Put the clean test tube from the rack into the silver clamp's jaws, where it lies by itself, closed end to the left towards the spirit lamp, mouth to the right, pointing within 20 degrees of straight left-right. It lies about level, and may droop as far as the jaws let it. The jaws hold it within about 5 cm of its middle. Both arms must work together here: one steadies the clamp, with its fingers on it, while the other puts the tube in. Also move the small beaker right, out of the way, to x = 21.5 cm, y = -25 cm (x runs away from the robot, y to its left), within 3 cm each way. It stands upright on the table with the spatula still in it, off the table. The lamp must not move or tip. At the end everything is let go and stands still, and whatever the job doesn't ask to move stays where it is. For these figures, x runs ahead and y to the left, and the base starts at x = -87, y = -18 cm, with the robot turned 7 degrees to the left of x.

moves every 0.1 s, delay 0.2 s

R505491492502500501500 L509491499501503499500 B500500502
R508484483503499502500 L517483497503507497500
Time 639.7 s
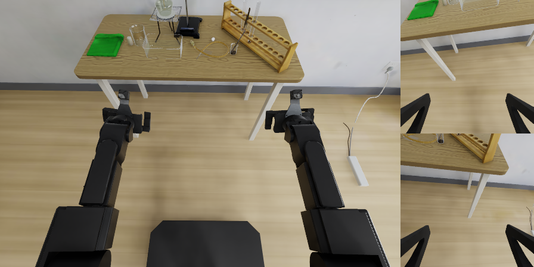C560 R575632346510552585599487496099e580609227 L439634348491555583598517499099e432609230

R518470472506499502500 L529468495506511495500
R525463466507499502500 L536464491506514495500
R526457463509499502500 L539460491507515495500
R524455464509499502500 L536459492507515496500
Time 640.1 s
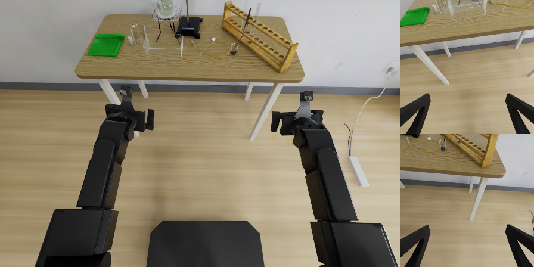C560 R580623338507547588600491497099e584608219 L450625346506552585599510487099e432609230

R523456464509499502500 L535458491508515496500
R523455464509499502500 L535459491507515496500
R524456463509499502500 L536459490507515496500
R523456463509499502500 L537457492508515495500
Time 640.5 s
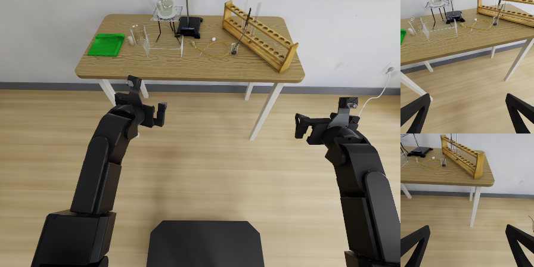C560 R588607324503537593600496498099e591603203 L465610343528544585594504467099e431608230

R521461466507499501500 L537454494508515495500
R518464470507499500500 L537452496509515496500
R510478483504499500500 L533457496509514496500
R503492493 L526466496507511497500
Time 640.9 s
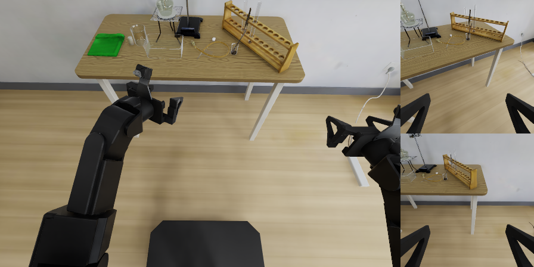C560 R596592311501526596600500499099e596598190 L481595339549534580585499448099e430608233

R499498498 L520474497505508498500
R499498499 L516479498504506498500
R499497499 L515481498504506498500
R499497499 L513483497503506498500
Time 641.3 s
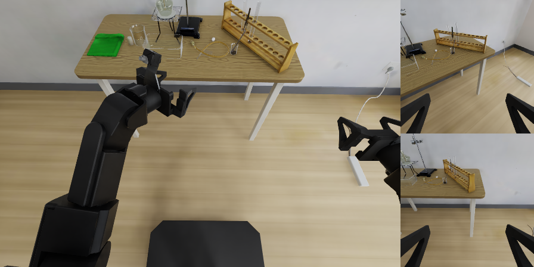C560 R597591309501526597600500499099e597596187 L489586338559527576579500439099e431607238

R500497499 L512484498503505498500
L509485498503503499500
L509487498503503499500
L510486498503504498500
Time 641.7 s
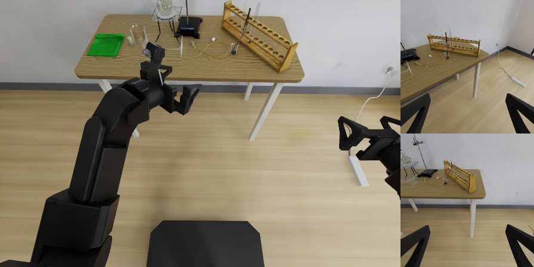C560 R597590309500525597600500500099e597596187 L492583338563525573576500435099e431607241

L510487498502504498500
L510487499503503498500
L509489498503503498500
L508490498502502499500
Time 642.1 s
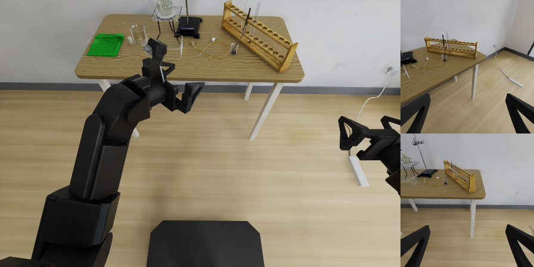C560 R597590309500525597600500500099e597596187 L494581337566523572574500433099e431606242

L506491499
L506491499
L505492499
L505492499
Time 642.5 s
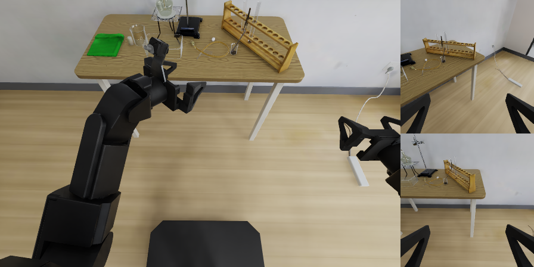C560 R597590309500526597600500500099e597595187 L495580337566523571573500432099e431606242

L504494499
L502496500
hold
hold
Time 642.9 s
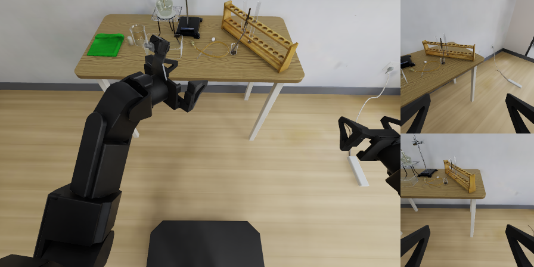C560 R597590309500526597600500500099e597595187 L496579337567522571573500431099e431606243

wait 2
B505501500
B510502501
B515503501
B518503502
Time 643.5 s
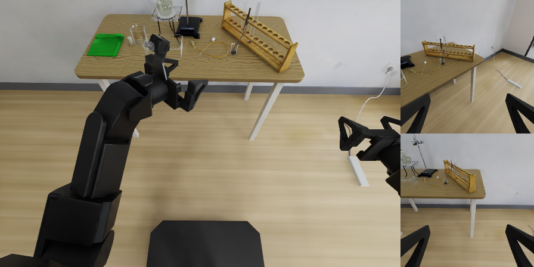C560 R597590309500526597600500500099e597595188 L496579337567522571573500431099e431606244

B520504502
B520504502
B520505502
B520505502
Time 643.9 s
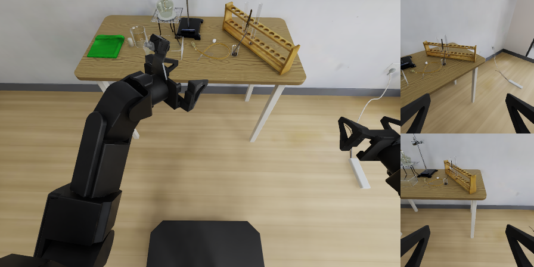C560 R596588313499526597600500501099e597593191 L494576339566521572573500432099e430604245

B520505502
B520504502
B520504502
B520504502
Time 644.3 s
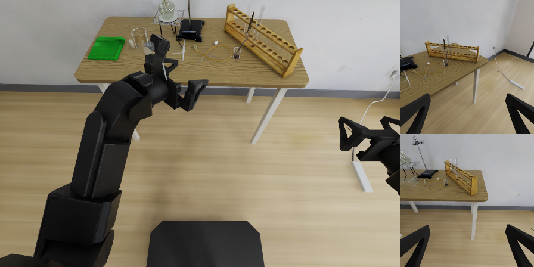C559 R596587314499526597600500501099e597592192 L494575341567521571573500432099e431603247

B520505502
B520505502
B520505502
B520505502
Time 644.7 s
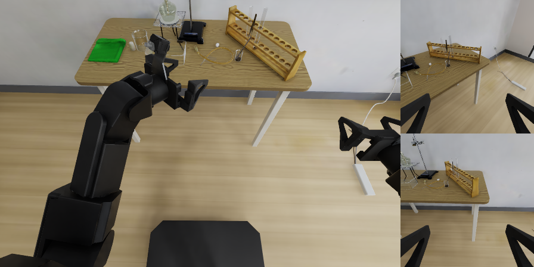C560 R597587312499526597600500501099e599593190 L496576338566521572574500432099e432604244

B520504502
B520504502
B519504501
B519504501
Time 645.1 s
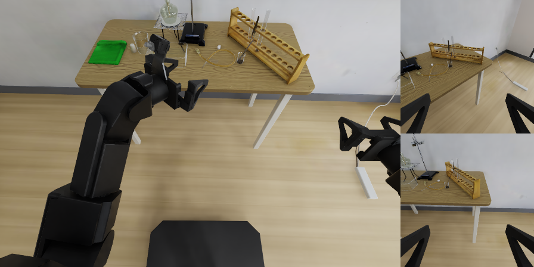C559 R596588313500526597600500500099e597593191 L495576340567521571573500431099e431604246

B519505502
B520505502
B520505502
B520505502
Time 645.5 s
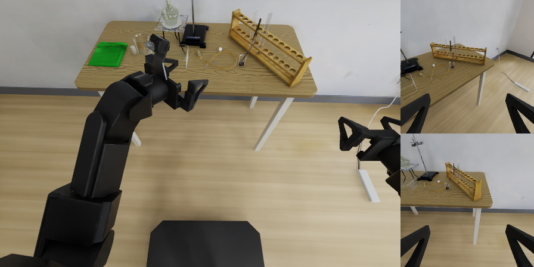C560 R597586314499526597600500501099e598591191 L495575340566521572573500432099e431602246

B520504502
B520504502
B520504502
B520504502
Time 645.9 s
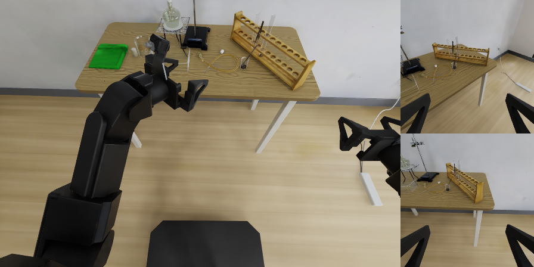C559 R596587313499526597600500501099e597592191 L494575340566521572573500432099e431603245

B520505501
B520505502
B520505502
B520505502
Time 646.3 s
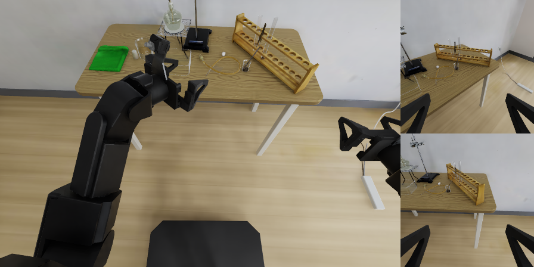C560 R595584310499526597600500501099e596590188 L493573336566521572573500432099e429601242

B520504502
B520504502
B520504502
B520504502
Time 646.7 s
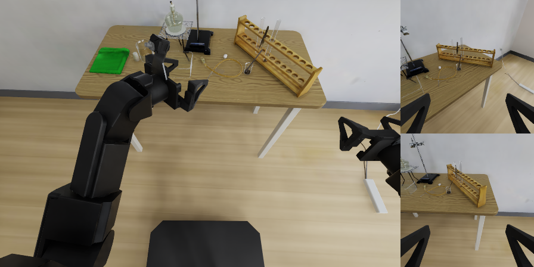C560 R597586316499526597600500501099e599591194 L495574342566521572574500432099e432602248

B520505502
B520505502
B520505501
B520505502
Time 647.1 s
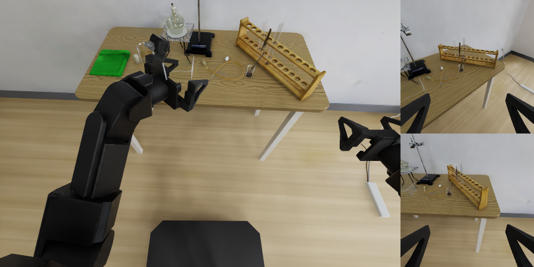C560 R597589315499526597600500501099e598594193 L495577342567521572573500432099e431605247

B520504502
B519504502
B519504502
B519504502
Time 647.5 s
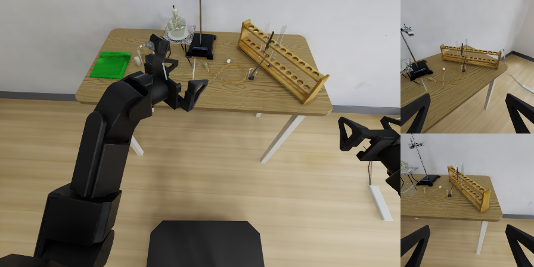C560 R595591311500526597600500500099e596596188 L494580338567521571573500432099e430607244

B520505502
B520505502
B520505502
B520505501
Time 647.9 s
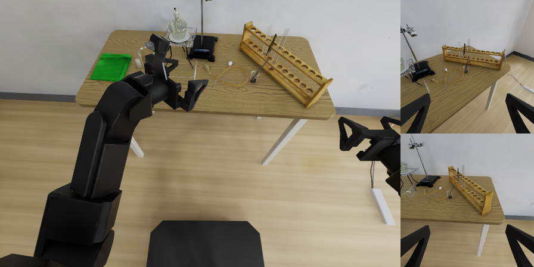C560 R596588313500526597600500500099e596593191 L494576340567521571573500431099e430604246

B520504501
B520504502
B520504502
B520504502
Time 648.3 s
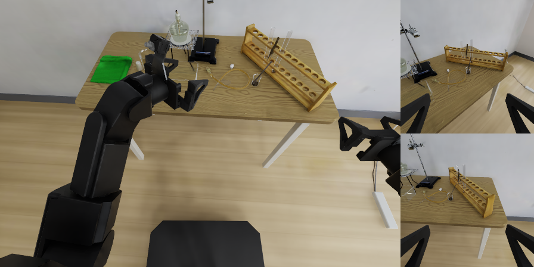C560 R597589314500526597600500501099e597594191 L495577340567521571573500432099e431605246

B520505502
B520505502
B520505502
B520505502
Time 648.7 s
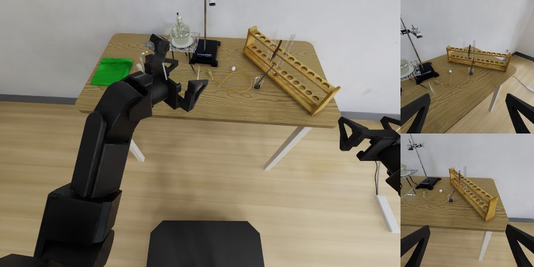C560 R591590314499526597600500501099e592596192 L489579341567521571573500432099e426607247

B520504502
B520504502
B520504502
B520504502
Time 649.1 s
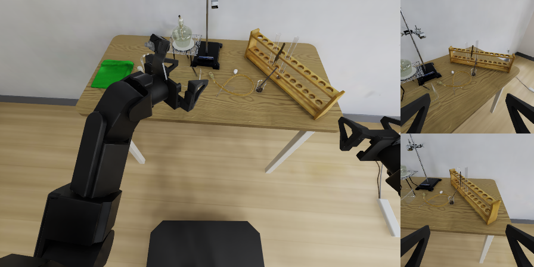C560 R596588313500526597600500500099e597593191 L495577340567521571573500432099e431604246

B520505501
B520505502
B520505502
B520505502
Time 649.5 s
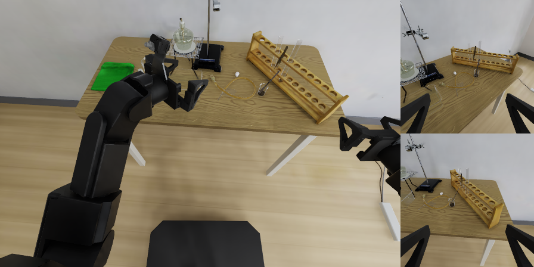C560 R596588312500526597600500500099e596594190 L494577339567521571573500432099e430605245

B520504502
B520504502
B520504502
B520504502
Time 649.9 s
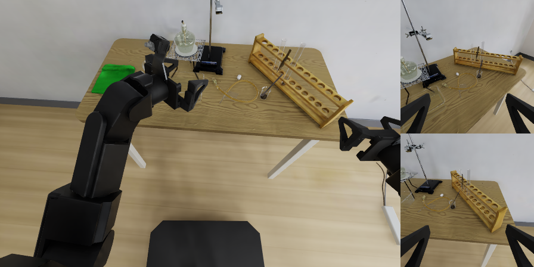C559 R596585310500526597600500500099e597590188 L495573337567521571573500432099e431601243

B520505501
B519505502
B519505502
B519504502
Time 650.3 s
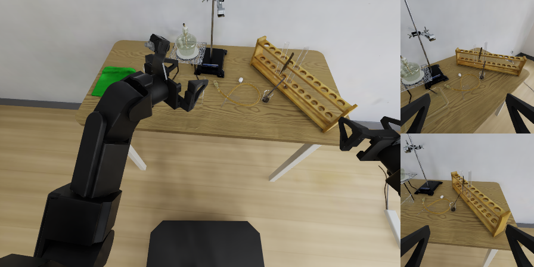C559 R598588315500526597600500500099e598593193 L497576342567521571573500431099e432604248

B520504502
B520504502
B520504502
B520505502
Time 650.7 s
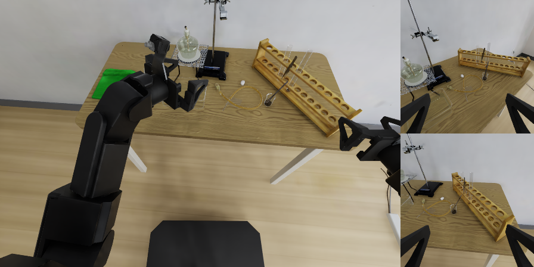C560 R594589313499526597600500501099e596594190 L493577339566521572573500432099e429605244

B520505502
B520505502
B520505501
B520504501
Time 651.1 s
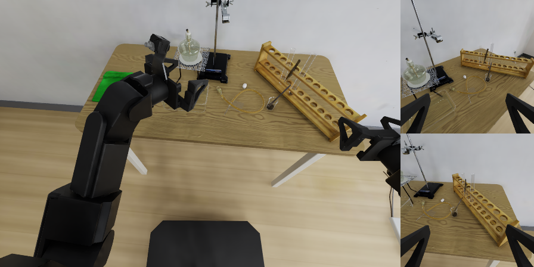C559 R595587313500526597600500500099e595592191 L494575340567521571573500431099e429603246

B520504502
B520504502
B520504502
B520505502
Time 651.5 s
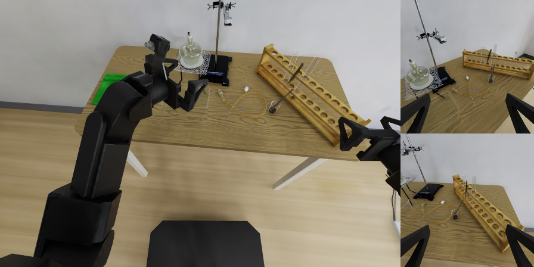C559 R595588314499526597600500501099e596593192 L493576340566521572573500432099e430604246

B520505502
B520505502
B520504502
B520504502
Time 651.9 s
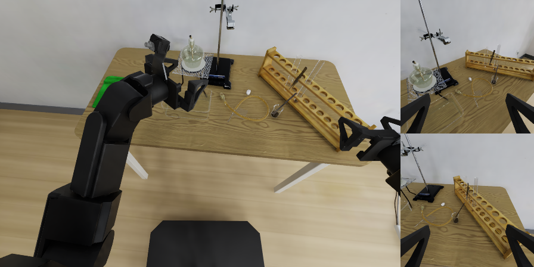C559 R595587315499526597600500501099e596592193 L494575342566521572573500432099e430603247

B520504502
B520504502
B520505502
B520505502
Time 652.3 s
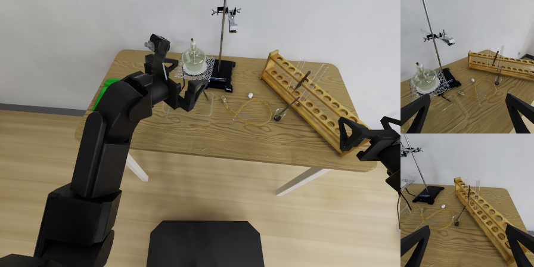C559 R597586312500526597600500500099e597592190 L495575339567521571573500432099e431603245

B520505502
B520505501
B520504501
B520504502
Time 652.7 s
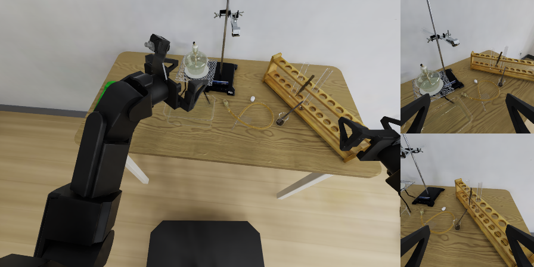C560 R597586310500526597600500500099e597591188 L495574338567521571573500431099e431602244

B520504502
B520504502
B520505502
B520505502
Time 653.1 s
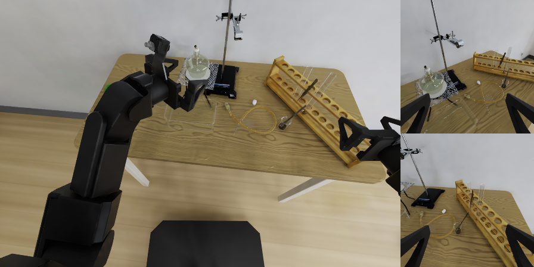C560 R596585315499526597600500501099e596590193 L494573342567521571573500432099e430601248

B520505502
B520504502
B520504502
B520504502
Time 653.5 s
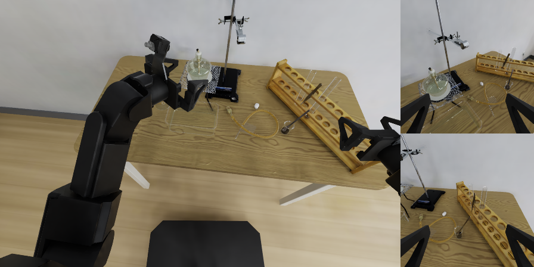C560 R595587313500526597600500500099e595592190 L493575339567521571573500432099e429603245

B520504501
B520505502
B520505502
B520505502
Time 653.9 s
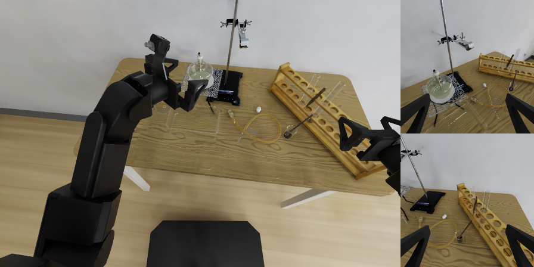C560 R595586313500526597600500501099e595591191 L493575340567521571573500432099e429602246

B520504502
B515503501
B510502501
B505502500
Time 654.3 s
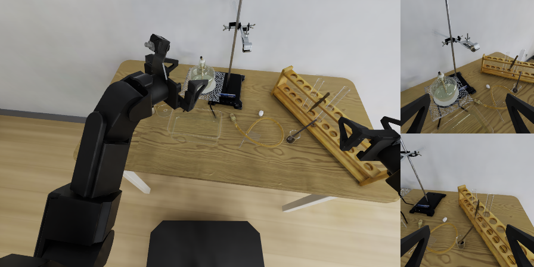C560 R595587311501526597600500499099e594592188 L494575340568521570572500430099e429603246

hold
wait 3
R497510502499504500500
R494520504498508501500
R485531507497511505490
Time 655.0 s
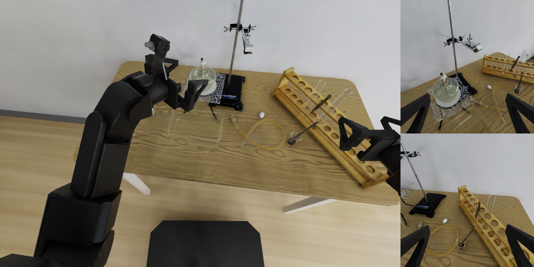C560 R595589312501526597600498499099e593595190 L492577339567521571573500432099e429605245

R483539508495513505490
R486534507496509505495
R486534507496509505493
R489538508495513503493
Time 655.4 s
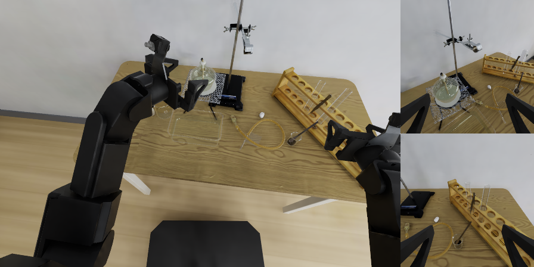C560 R591599314516530594599500483089e580601193 L492577339567521571573500432099e429605245

R483536509496510506500
R481538508495509506493
R487539507494512503492
R483536508495510505500
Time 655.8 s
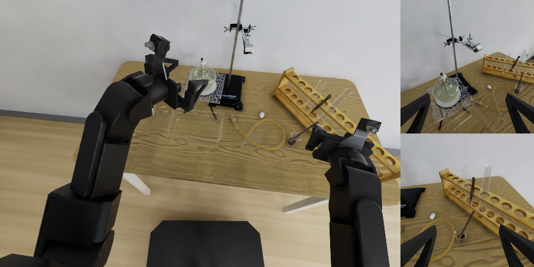C560 R590610316532534588594500466079e567606198 L492577339567521571573500432099e429605245

R478537509495509506493e477506518
R484539508495512503493e482505520
R481536510495508503500
R478537509495507505493
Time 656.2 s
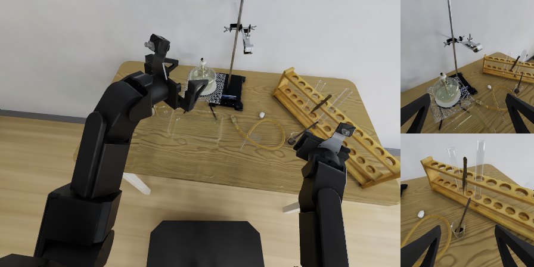C560 R588622318547539579586500449067e557609204 L492577339567521571573500432099e429605245

R482533507495509503493e487503520
R483533506495508503500e495503520
R483524509496503502500
R489521505496504502495
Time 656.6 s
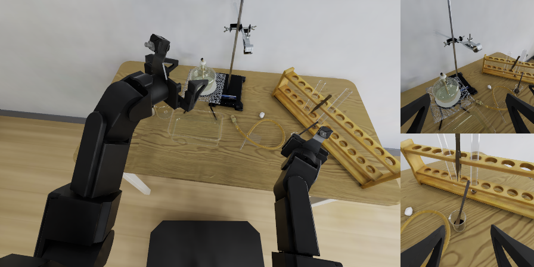C560 R583633320556544571578501438059e552610211 L492577339567521571573500432099e429605245

R489518504498504502495
R487517504498503503500e505501512
R491516502497503502500e513501512
R492510506498499498500
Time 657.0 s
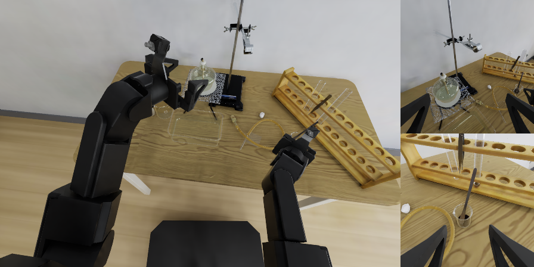C560 R581639321560548564572502431054e552611216 L492577339567521571573500432099e429605245

R494509505498501500500
R491512503498502502500
R491512503498502502500e506500511
R489510502498501502500e507500509
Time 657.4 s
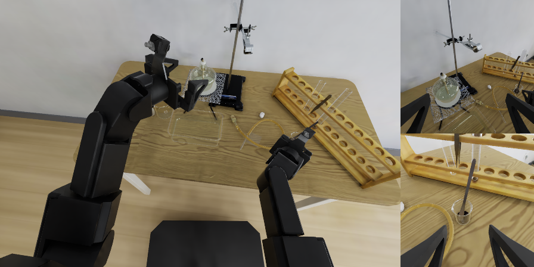C560 R581641322562547563572499431054e554611218 L492577339567521571573500432099e429605245

R491503505499497499500
R498502502
R498502502
R498502502
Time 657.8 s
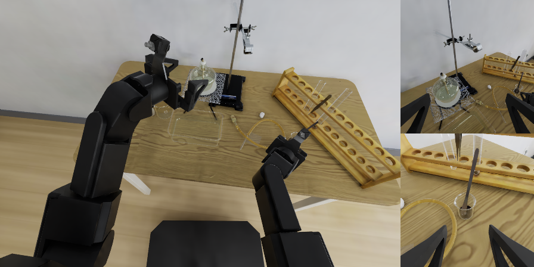C560 R579643322561549562571500429054e555611220 L492577339567521571573500432099e429605245

R498502502
R498501502
hold
hold
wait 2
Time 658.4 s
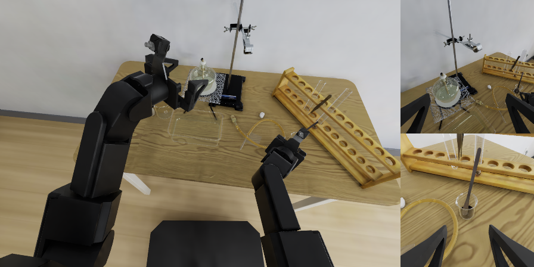C560 R579643323561549562571500430054e556611222 L492577339567521571573500432099e429605245

R506506506
R512512513
R517515516
R520515513e517499518
R517514509e517498515
R510508505
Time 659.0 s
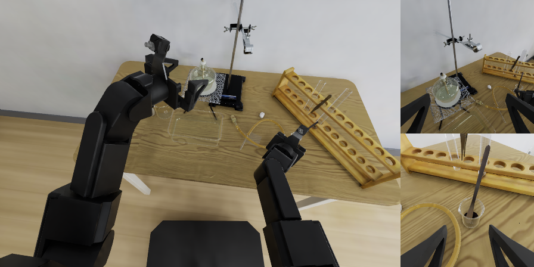C560 R583648329561549562571502429054e559611226 L492577339567521571573500432099e429605245

R503507505
R502508505
R504507505
R506506504
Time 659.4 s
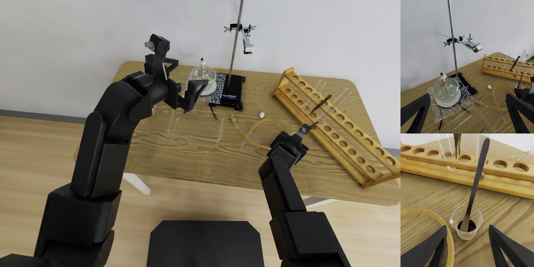C560 R586651331561549562571500430054e563610230 L492577339567521571573500432099e429605245

R509506503e509498506
R509506502e510498507
R507503504
R502503503
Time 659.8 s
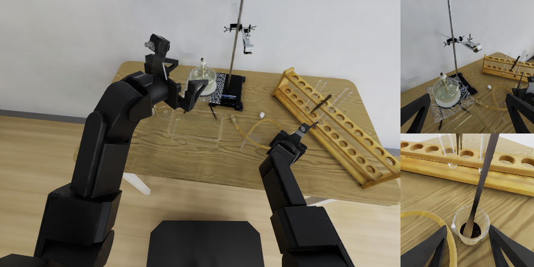C560 R589653333561549562571500430054e564610233 L492577339567521571573500432099e429605245

R499503502
R499502500
hold
hold
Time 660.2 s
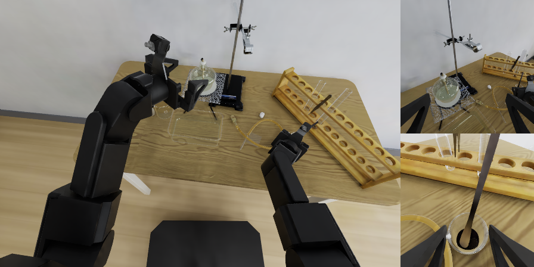C560 R590653334562549562571499429054e566610234 L492577339567521571573500432099e429605245

hold
R499500500500500500470
R499500500500500500470
R499500500500500500484
R499501499500500500489
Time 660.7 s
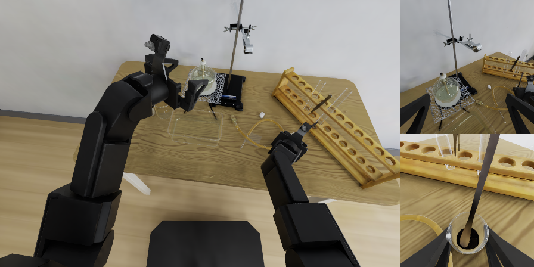C560 R590653334562549562571499430037e566610234 L492577339567521571573500432099e429605245

R499500500500500500489
R500500499500500500489
hold
hold
